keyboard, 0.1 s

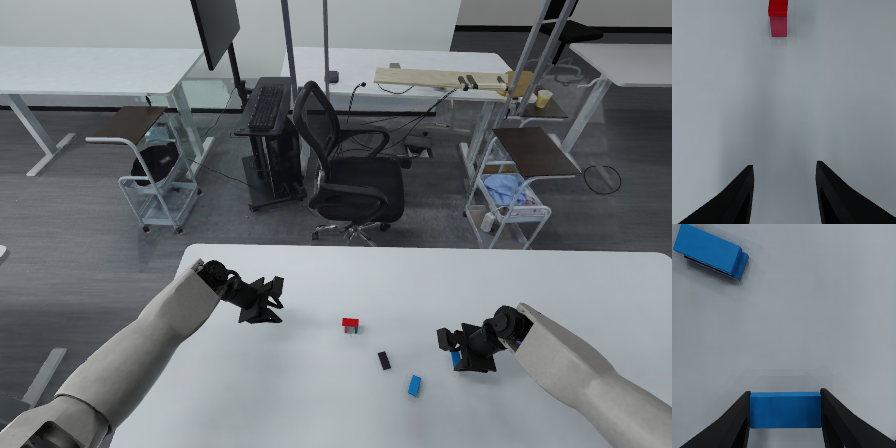R 304 836 320, -33 94 2, 6 0 100, 43. L -146 782 417, 64 77 -1, -1 0 -100, 38. Base. Camera 887, 0 73 68, 100 0 0

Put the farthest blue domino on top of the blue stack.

R> a5 f2 s5 e3 x6
